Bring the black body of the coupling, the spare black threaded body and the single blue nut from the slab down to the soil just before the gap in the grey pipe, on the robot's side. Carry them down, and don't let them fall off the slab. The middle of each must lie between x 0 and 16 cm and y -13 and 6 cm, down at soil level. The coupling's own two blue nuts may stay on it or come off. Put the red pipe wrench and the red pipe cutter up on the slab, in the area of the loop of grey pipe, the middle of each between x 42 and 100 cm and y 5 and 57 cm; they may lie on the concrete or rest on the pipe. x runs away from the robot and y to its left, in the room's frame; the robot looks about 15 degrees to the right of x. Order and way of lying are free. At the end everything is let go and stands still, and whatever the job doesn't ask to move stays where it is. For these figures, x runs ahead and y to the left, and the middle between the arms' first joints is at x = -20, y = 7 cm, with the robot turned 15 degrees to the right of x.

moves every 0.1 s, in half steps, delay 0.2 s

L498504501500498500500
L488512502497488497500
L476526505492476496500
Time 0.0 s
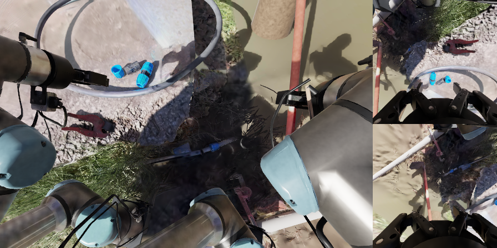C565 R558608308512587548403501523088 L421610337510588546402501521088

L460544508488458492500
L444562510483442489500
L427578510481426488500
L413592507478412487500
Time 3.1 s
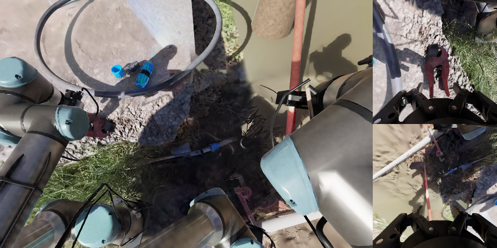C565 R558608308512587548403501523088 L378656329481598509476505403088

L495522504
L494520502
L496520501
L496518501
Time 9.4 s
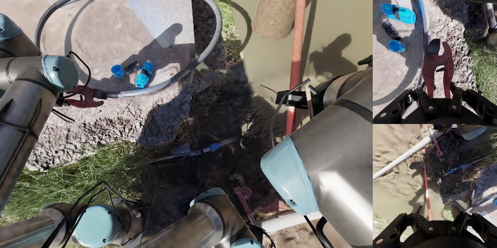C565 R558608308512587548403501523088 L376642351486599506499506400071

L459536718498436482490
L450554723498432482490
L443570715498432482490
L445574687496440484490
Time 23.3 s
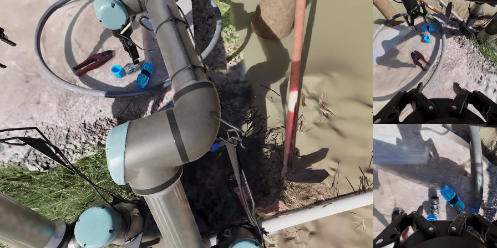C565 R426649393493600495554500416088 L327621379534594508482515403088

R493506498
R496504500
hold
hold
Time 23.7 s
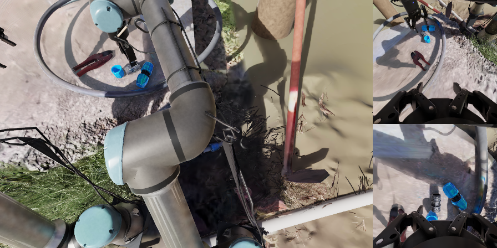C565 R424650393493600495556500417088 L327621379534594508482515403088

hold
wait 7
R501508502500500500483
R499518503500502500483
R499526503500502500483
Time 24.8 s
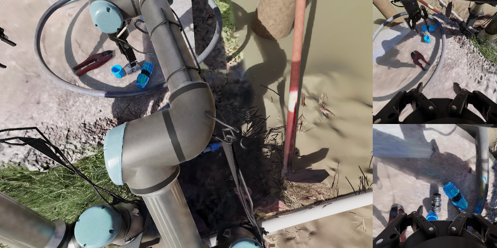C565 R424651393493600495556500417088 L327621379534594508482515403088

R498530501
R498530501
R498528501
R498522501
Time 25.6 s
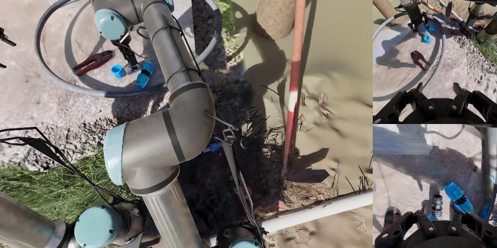C565 R423658393493600495555499417071 L327621379534594508482515403088

R497512499
R498508501
R498508501
R498506501
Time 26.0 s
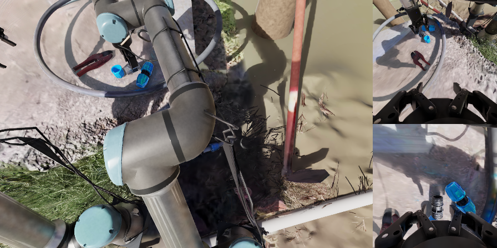C565 R423660393493600495555499416071 L327621379534594508482515403088

R498506501
R498504501
R498504501
R498504501
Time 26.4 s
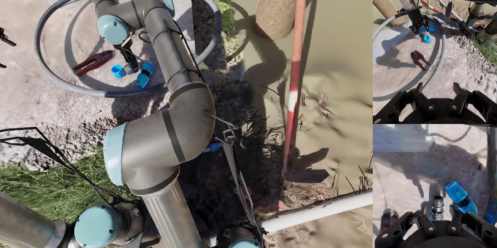C565 R423661393493600495554500416071 L327621379534594508482515403088

R500504500
R499504498
R499506498500502500500
R497504499
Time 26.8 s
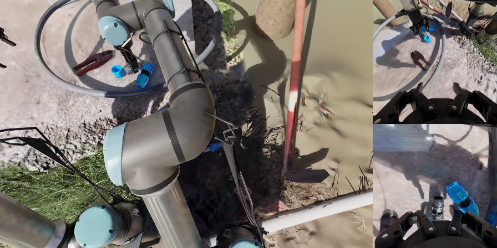C565 R423662393493600495554500416071 L327621379534594508482515403088

R498504501
R498504501
R498504501
R498504501
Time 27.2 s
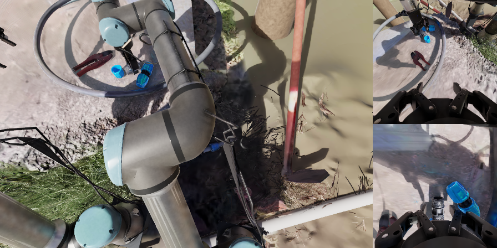C565 R423663393493600495554500416071 L327621379534594508482515403088

hold
hold
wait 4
R502500499500500500460
R502500499500500500460
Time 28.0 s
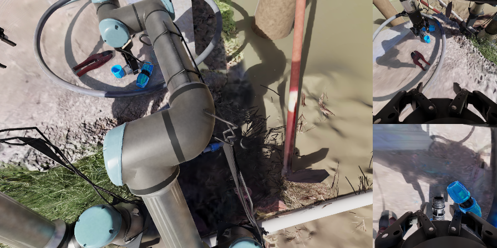C565 R422664393493600495554500416071 L327621379534594508482515403088

R502498499500500500460
hold
R500496500500500500460
R500496500500500500460
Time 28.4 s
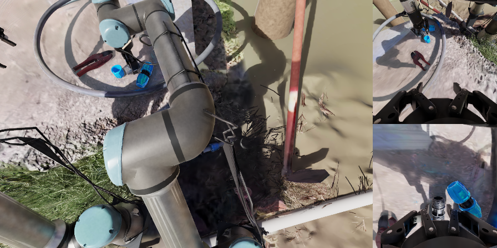C565 R423664393493600495554500416047 L327621379534594508482515403088

R500496500500500500461
R500496500500500500461
hold
hold
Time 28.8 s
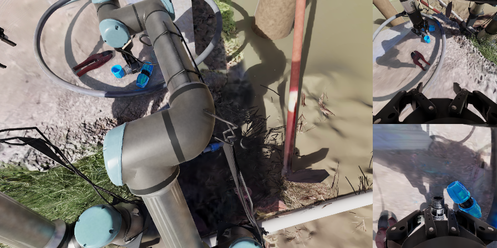C565 R423664393493600495554499416039 L327621379534594508482515403088

hold
hold
hold
hold
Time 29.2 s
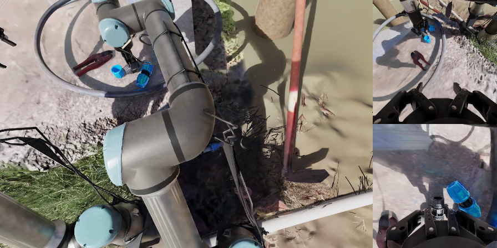C565 R423663393493600495554500416039 L327621379534594508482515403088

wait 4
R501480502
R500432504
R501384502
R502372499
R501396497
R501430497
R501460497
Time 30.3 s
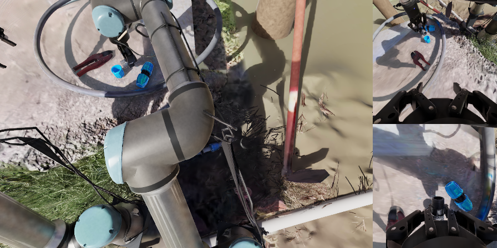C565 R422653394493600495554500416039 L327621379534594508482515403088

R501480497
R502490499
R500496500
hold
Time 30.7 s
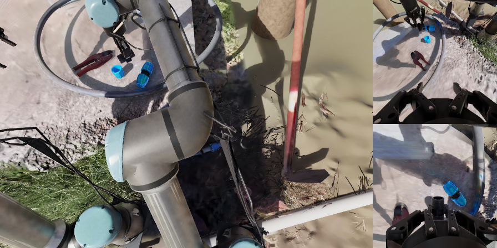C565 R422647393493600495554500416039 L327621379534594508482515403088

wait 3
R504498500500502500490
R516496498500508500490
R533494498499518498490
R557490494499530498490
R582484491499542498490
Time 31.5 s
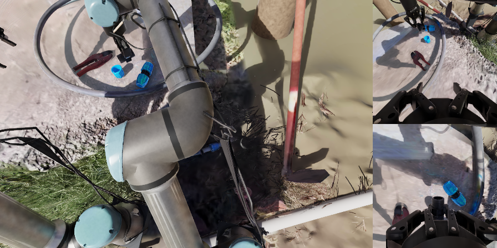C565 R423647393493600495552499415039 L327621379534594508482515403088

R605484485499554496490
R627486474499566496490
R646488463498576494490
R662492447498586494490
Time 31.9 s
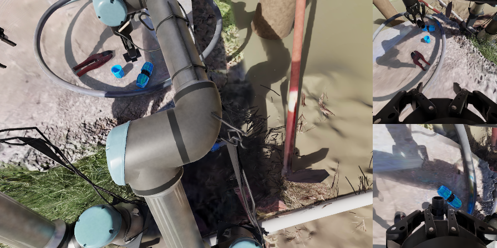C565 R431645392493600495539498408039 L327621379534594508482515403088

R672500430498594494490
R681508412498600494490
R685518394498606494490
R686528374498610494490
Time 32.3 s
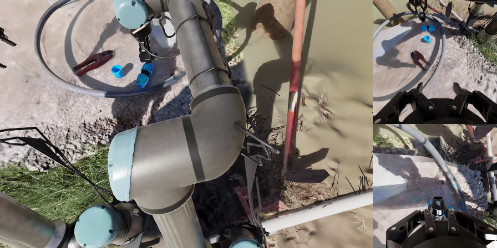C565 R450645387494600496505497400039 L327621379534594508482515403088

R683540356498614494490
R676552337498614494490
R667564323498616494490
R653574314498614494490
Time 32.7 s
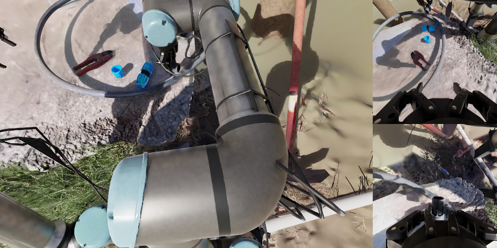C565 R472647373495600498461496408039 L327621379534594508482515403088

R639584306500612494490
R623592303500610494490
R607596305500604494490
R590600311500598496490
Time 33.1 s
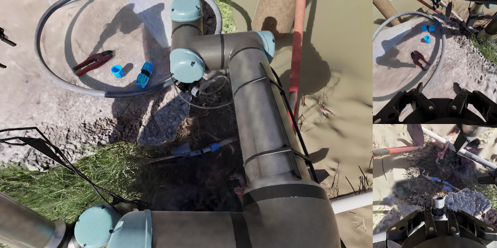C565 R491656351497600499423497436039 L327621379534594508482515403088

R575600321500592496490
R561596335499582496490
R548590352499572498490
R536578374499562498490
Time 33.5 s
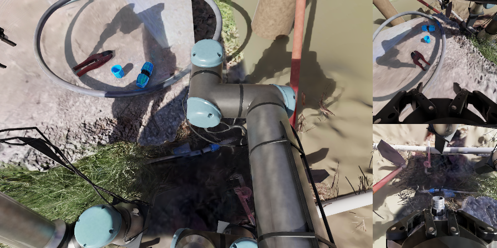C565 R502667329499600500404499473039 L327621379534594508482515403088

R527564399501550497490
R517548425501536497490
R512530451501522497490
R507518472500512500490
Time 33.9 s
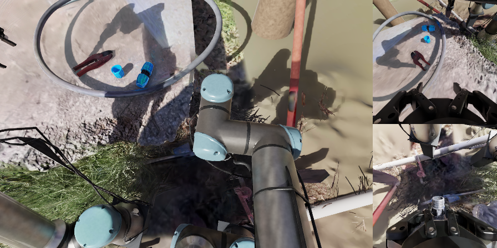C565 R507677313499600500400499500039 L327621379534594508482515403088

R505510485500506500490
R504504492
R502502495
hold
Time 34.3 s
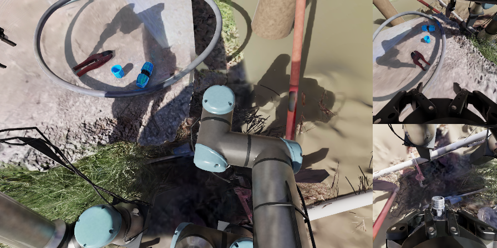C565 R508679309500600500400500507039 L327621379534594508482515403088

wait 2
R496510501
R485536506
R470576511496500501490
R448622510494500502490
R429664503492500503490
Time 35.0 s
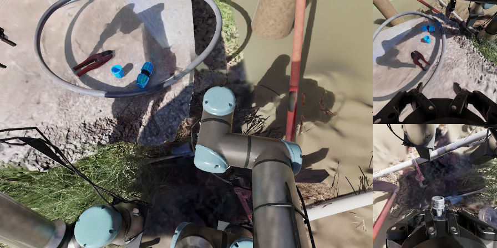C565 R508681309500600500400500508039 L327621379534594508482515403088

R412698486490500502490
R399720463488500502490
R393730435487500500490
R416676439490500502490
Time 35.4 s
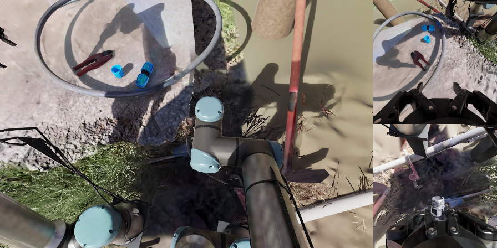C565 R501699309499600497400499508039 L327621379534594508482515403088

R420668421489500500490
R427654407491500499490
R433644399491500499490
R442626400491500499490
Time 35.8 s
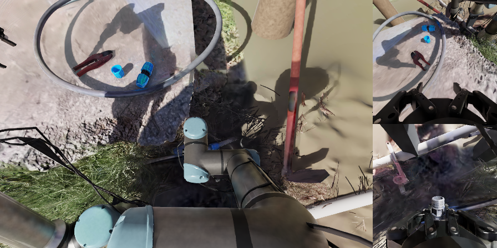C565 R488725301499600492400499508039 L327621379534594508482515403088

R456594416493500498490
R470562441
R482536464
R491518480
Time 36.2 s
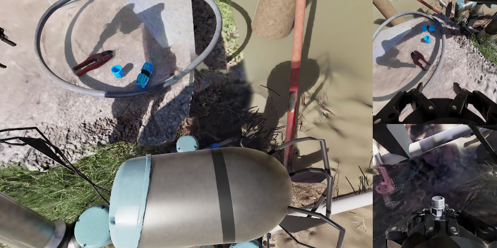C565 R482738291499599489400500508039 L327621379534594508482515403088

R497510491
R499504496
hold
hold
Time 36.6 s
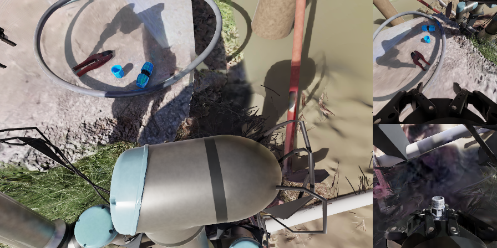C565 R481741288499599488400500508039 L327621379534594508482515403088

hold
R498512501
R499536503
R498570505
R500598504
R500610500
R499600498
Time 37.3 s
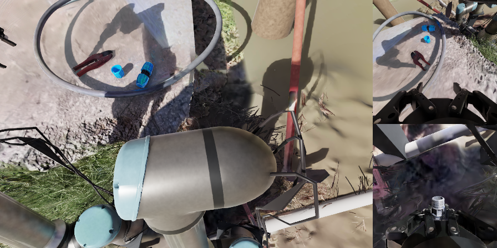C565 R481745288499599487400500508039 L327621379534594508482515403088

R500572496
R499544498
R500524500
R500512500
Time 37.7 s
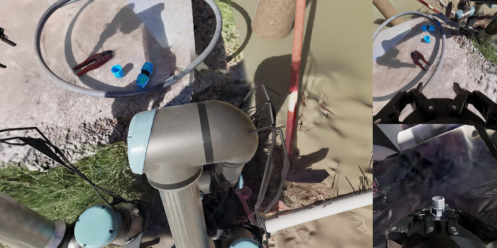C565 R481757288499599487400500508039 L327621379534594508482515403088

R501506502
hold
hold
hold
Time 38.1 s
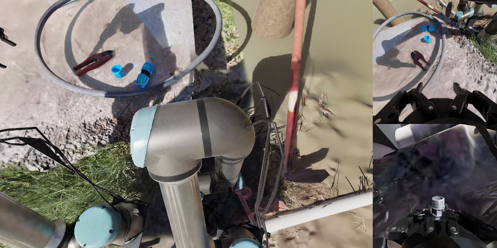C565 R481759288499599487400500508039 L327621379534594508482515403088

hold
R501500502501500502514
R500500500501500502513
R500500500500500500513
R499500498500500500513
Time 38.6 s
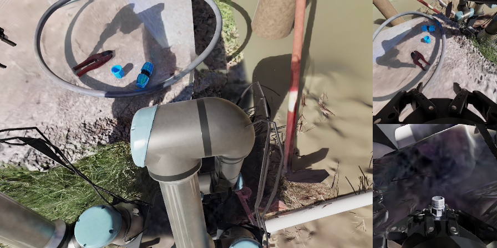C565 R481759288499599488400500508039 L327621379534594508482515403088

R499500498500500500510
hold
hold
hold
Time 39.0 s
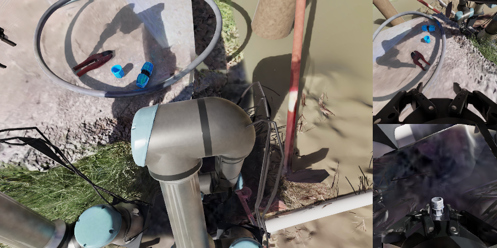C565 R481759288499599488400500508052 L327621379534594508482515403088

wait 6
R500488500
R500476500
R500464500
R500456500
R500452500
R500450500
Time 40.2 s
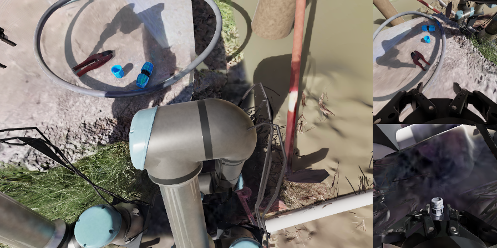C565 R481757288499599488400500508052 L327621379534594508482515403088

R501454502
R501452502500500500536
R501452502500500500536
R501464502500500500536
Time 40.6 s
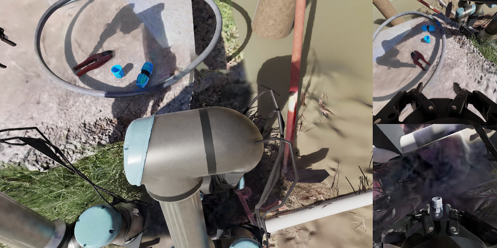C565 R481750288499599488400500508052 L327621379534594508482515403088

R501474502500500500535
R501484502500500500520
R501492502
R501496502
